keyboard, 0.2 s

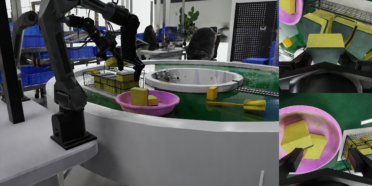R -44 165 963, -3 91 41, -67 -32 67, 85. L -133 151 1242, 55 83 0, -67 44 60, 49. Camera 327, 0 25 97, 100 0 0

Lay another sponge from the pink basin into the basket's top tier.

R> d12 f14 s16 k4 q7 l7 x1 L> d1 f3 w3 i1 e1 x14
